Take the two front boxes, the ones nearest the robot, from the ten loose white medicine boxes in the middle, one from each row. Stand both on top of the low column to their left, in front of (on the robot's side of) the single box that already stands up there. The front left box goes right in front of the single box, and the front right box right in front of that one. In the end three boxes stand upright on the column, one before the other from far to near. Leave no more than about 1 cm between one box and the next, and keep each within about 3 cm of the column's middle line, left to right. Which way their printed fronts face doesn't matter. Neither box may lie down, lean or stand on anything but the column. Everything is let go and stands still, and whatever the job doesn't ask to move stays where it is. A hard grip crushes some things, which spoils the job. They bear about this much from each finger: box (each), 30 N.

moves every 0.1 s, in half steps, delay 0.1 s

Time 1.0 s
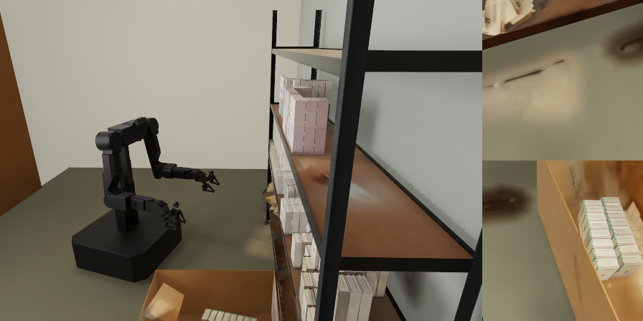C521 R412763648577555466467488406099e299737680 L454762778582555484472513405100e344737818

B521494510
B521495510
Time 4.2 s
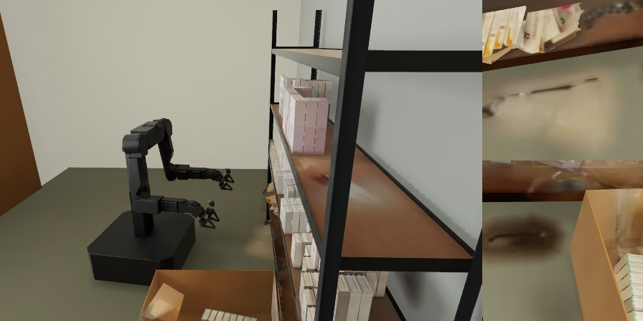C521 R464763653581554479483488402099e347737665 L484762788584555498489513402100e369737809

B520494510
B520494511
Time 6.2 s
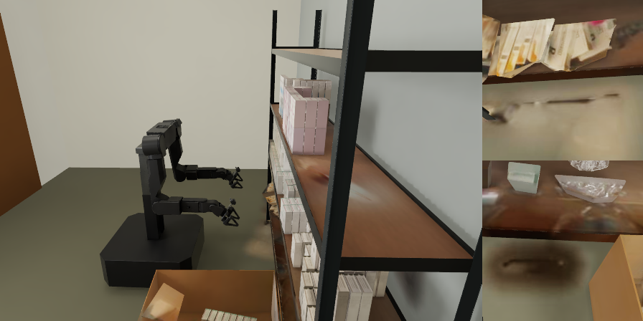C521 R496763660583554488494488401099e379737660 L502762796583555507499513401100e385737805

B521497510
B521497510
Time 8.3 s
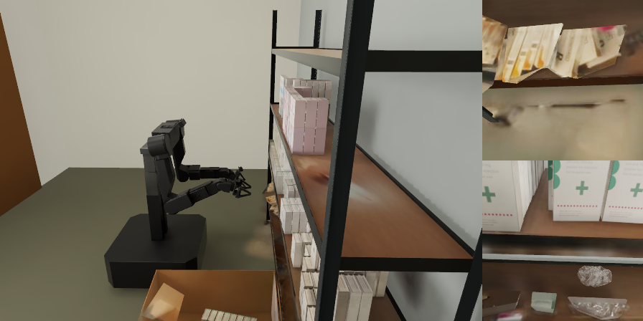C521 R513713665598521495496496400099e397736658 L507762799583555509502513401100e389737804

R516382502504498476500
R514388500504500476500
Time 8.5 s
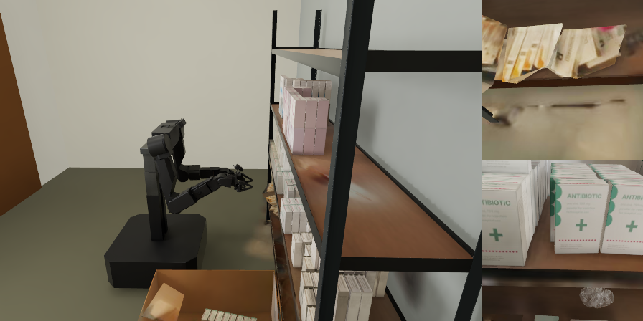C521 R516699665599512496497498400099e402735658 L507762799583555509502513401100e389737804

R512396500506500476500
R506438502504498486500
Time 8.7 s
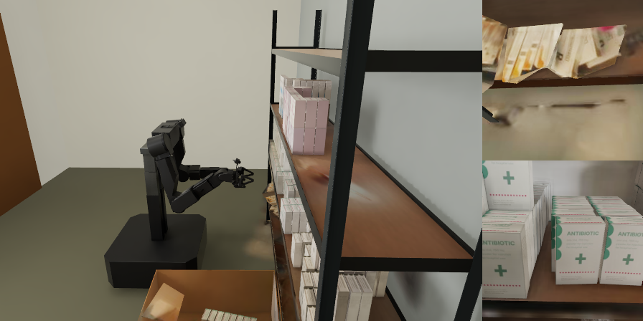C521 R517691665600506497497498400099e406733658 L507762799583555509502513401100e389737804

R500474500502498494500
R498494500
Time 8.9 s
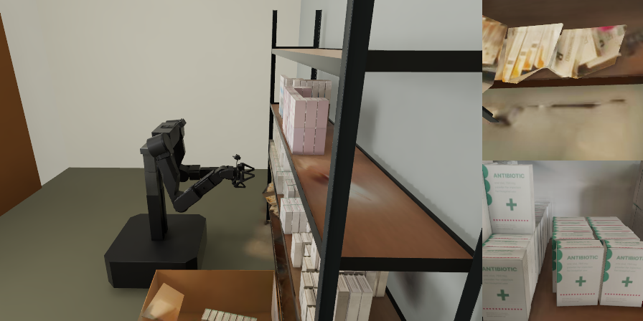C521 R518684665600500497497499400099e410732658 L507762799583555509502513401100e389737804

R498496500
R498496498
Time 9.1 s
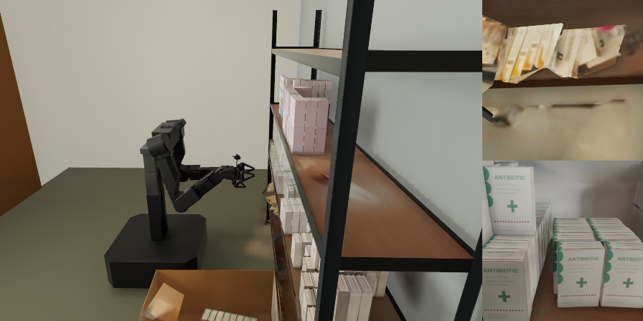C521 R518684665600500498498500400099e410732658 L507762799583555509502513401100e389737804

R498496498
hold
hold
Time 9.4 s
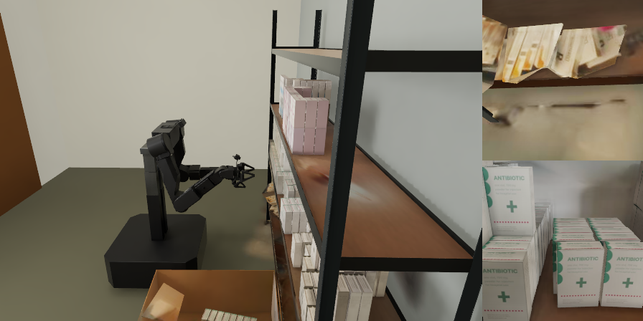C521 R518683665600500497497500400099e410732658 L507762799583555509502513401100e389737804

hold
hold
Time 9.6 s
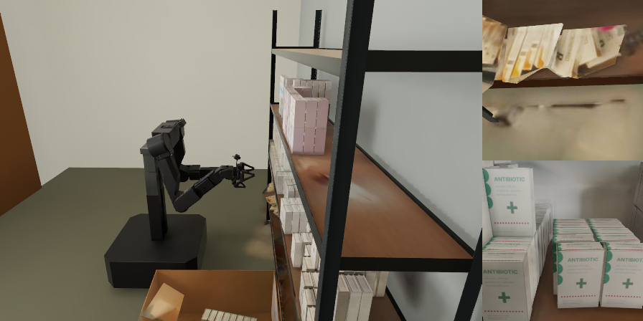C521 R518683665600500498498500400099e410732658 L507762799583555509502513401100e389737804

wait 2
R522518494500500500495
R546536485500498500495
R542546485500498506500
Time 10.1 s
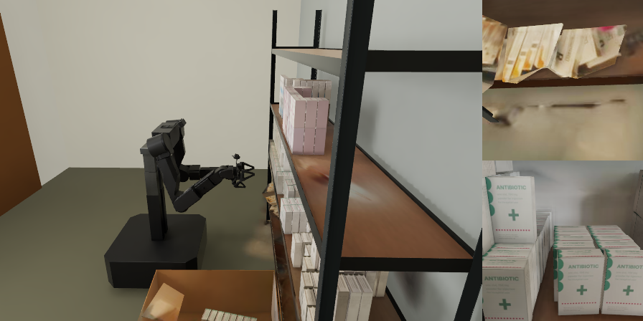C521 R519683665600496499499500400096e410732658 L507762799583555509502513401100e389737804

R548548477498500508500
R556544477
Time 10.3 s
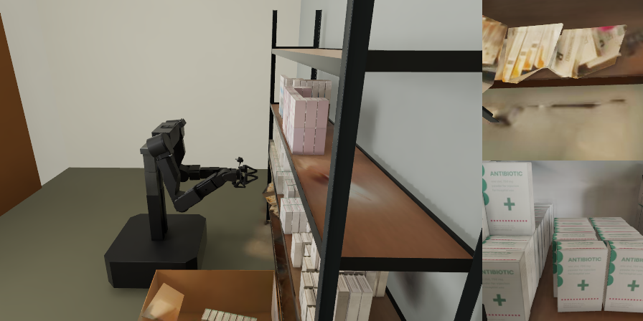C521 R523687664600498499499501400094e411731657 L507762799583555509502513401100e389737804

R556548477
R556554479500498506500
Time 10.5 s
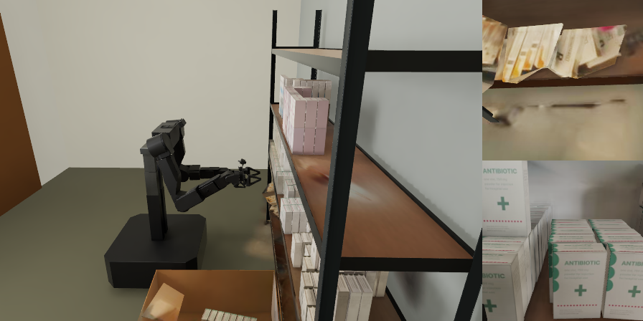C521 R527688663600496500500500400094e413731656 L507762799583555509502513401100e389737804

R560554481
R556552477498500508500
